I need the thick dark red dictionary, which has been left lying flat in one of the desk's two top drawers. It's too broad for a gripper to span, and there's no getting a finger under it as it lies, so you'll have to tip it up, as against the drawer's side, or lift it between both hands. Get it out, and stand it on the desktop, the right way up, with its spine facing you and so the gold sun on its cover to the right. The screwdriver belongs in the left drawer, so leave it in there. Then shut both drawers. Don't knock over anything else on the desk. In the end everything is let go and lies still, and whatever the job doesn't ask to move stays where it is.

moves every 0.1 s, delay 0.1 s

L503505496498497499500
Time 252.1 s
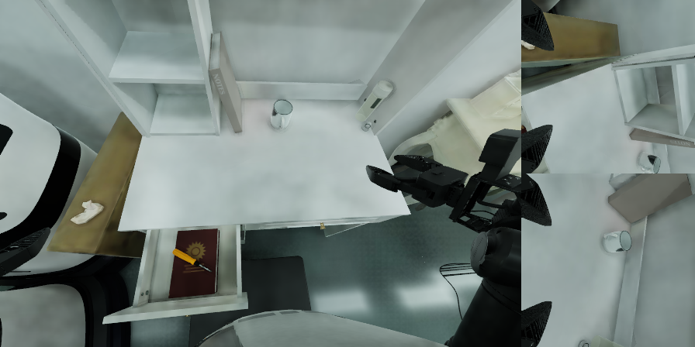C563 R586601315470558576593502536092e585592196 L396604275524559577595500470092e441583167

L506511492497494497500
L515524483494488494491
L520534476490482491491e533491480
L525538473489480489485e523476466
L526538472489481490489
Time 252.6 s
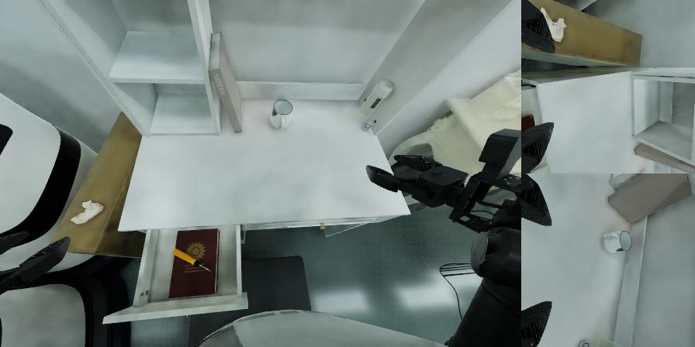C563 R586601315470558576593502536092e585592196 L402616267512565575599486496084e449579161

L524539469488482491487
L522537470489482491491
L522538469488481490487e499466474
L523540468488481490491
L522542470488480489488
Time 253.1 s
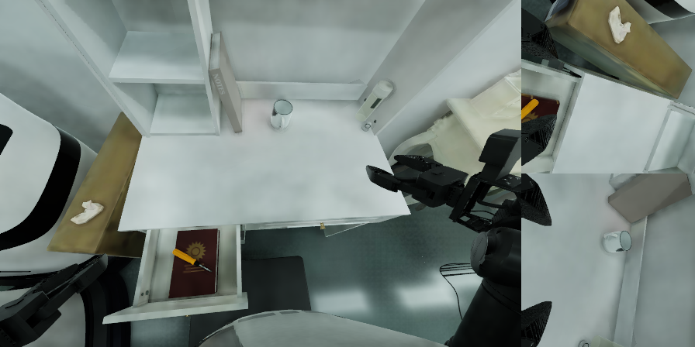C563 R586601315470558576593502536092e585592196 L412633254500577564592474530068e452566148

L523542474488477487492e501489493
L519540481488475486492e499501501
L516539486488475486495
L512536495490475486500
L510533500491474485500e499519514
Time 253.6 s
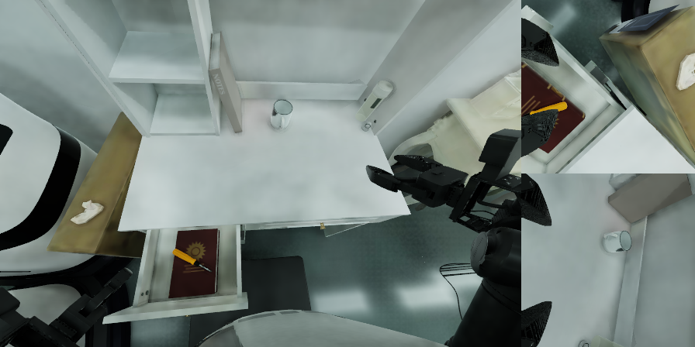C563 R586601315470558576593502536092e585592196 L421654243495590543557468575056e453566148

L509533500491474485500e497518514
L509534500491474486500
L510533501491474486500
L511532502491474485500e499519518
L509525497493480488500e495510510
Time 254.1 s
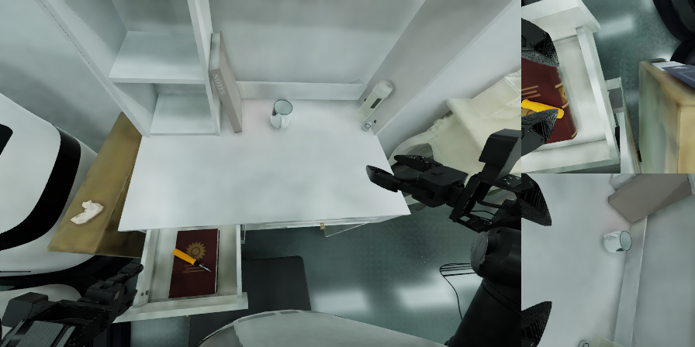C563 R586601315470558576593502536092e585592196 L424671243503597525505474597056e454574154

L507519492495487492500
L504510484497494496500
L504503480e490484485
L502501478e484478480
L502502475
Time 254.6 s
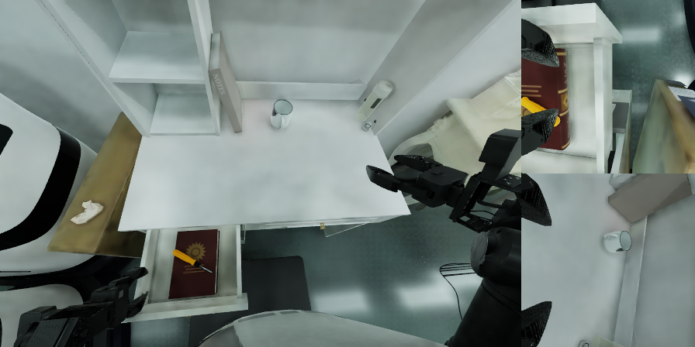C563 R586601315470558576593502536092e585592196 L426675237507597523492477597055e452573154

L502502483
L501501493e496495496
L500501495e495497498
L500501495
L500502495
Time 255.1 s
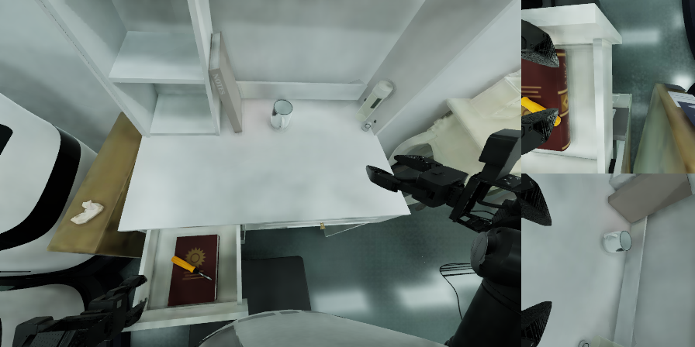C563 R586601315470558576593502536092e585592196 L427675234507597523493478597054e449570151

L500502495
L500502496
L500501496
L500501496
L500501496
L500502496
L500501497
L500501497
L500501497
L500501497
L500501497
L500507503498500499500
L500513509
L501527524498500497500e472520523
L503537538498500495500e462528537
L504547537496502495500
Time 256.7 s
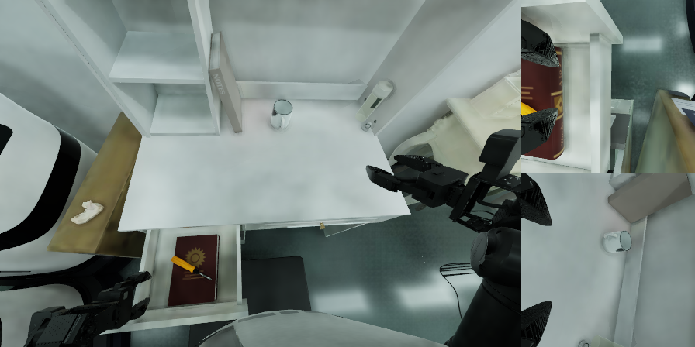C563 R586601315470558576593502536092e585592196 L427685240511598517491484598054e443576159

L506553528495502495500
L509543519496501496500
L511530515497501498500
L521515512e497507513
L530504511e502502502
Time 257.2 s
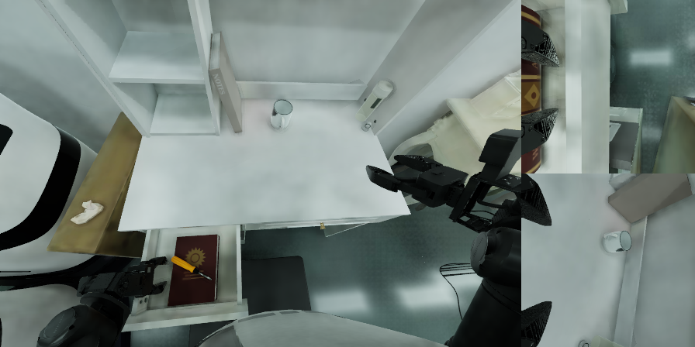C563 R586601315470558576593502536092e585592196 L432705246515598508492493599054e438587175

L537499509
L540498508
L542497509
L539497508e505501499
L530498507e497499500
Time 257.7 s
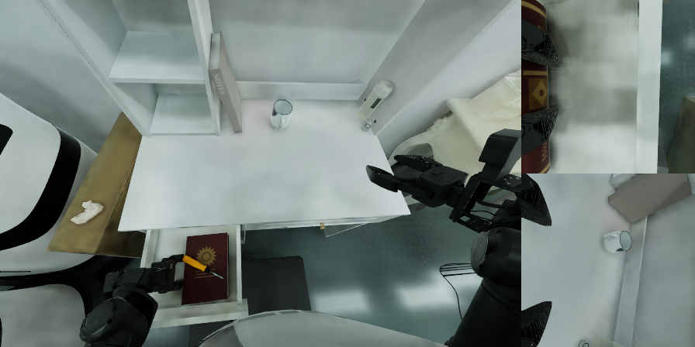C563 R586601315470558576593502536092e585592196 L448705248515599508491493599054e442587174

L522498506
L508492505
L498486506
L495476506503503502500e482491491
L494468506503507506500e480488488
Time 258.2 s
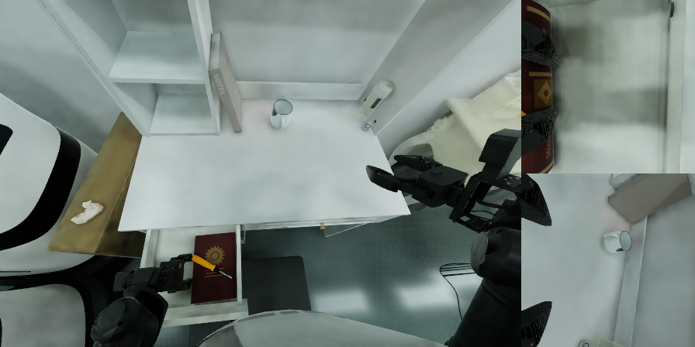C563 R586601315470558576593502536092e585592196 L452701248515598509493492599054e441586173

L501464505503511507500
L507463507503511508500
L515474508501513509500
L526486510499516509500
L533493512498518510500
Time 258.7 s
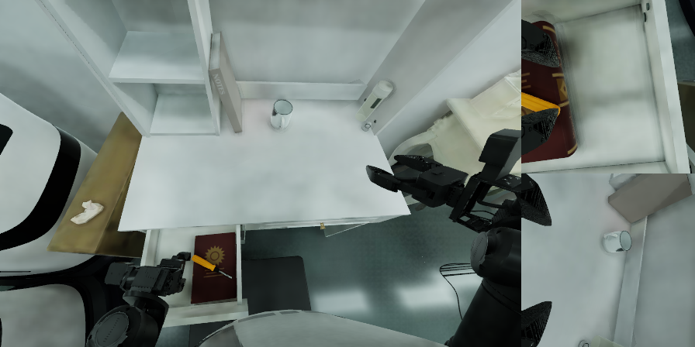C563 R586601315470558576593502536092e585592196 L453688248501600507515493599054e436583169

L537495515498519511500
L532497512499515507500
L525498511500511504500e501509517
L511499507500505502500e497505511
L506499506
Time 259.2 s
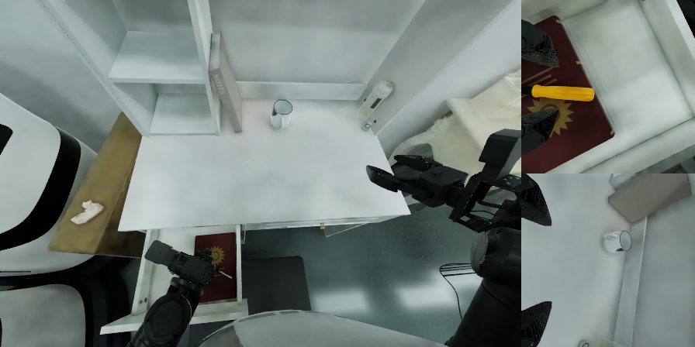C563 R586601315470558576593502536092e585592196 L466686251487599505539501592054e439588177

L501499505
L500499505
L500498505
L500499503
L501499502
